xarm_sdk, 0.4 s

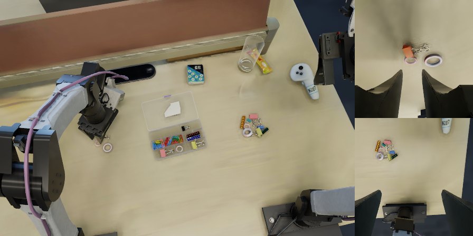R 272 -359 317, 44 -1 -90, -3 -100 0, 87. L 318 242 37, -4 0 -100, -56 -83 2, 27. Camera 3 43 868, 38 -6 -92, -16 -99 0
right.set_servo_cartesian([271.6, -359.2, 316.6, -179.7, -26.3, -1.8])
right.set_gripper_position(850)
left.set_servo_cartesian([317.7, 242.3, 36.8, 178.7, 1.7, -34.2])
left.set_gripper_position(267)

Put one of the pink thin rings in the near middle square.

right.set_servo_cartesian([271.8, -359.2, 316.7, -179.7, -26.4, -1.8])
left.set_servo_cartesian([317.3, 243.3, 34.0, 178.9, 1.5, -33.9])
left.set_gripper_position(278)
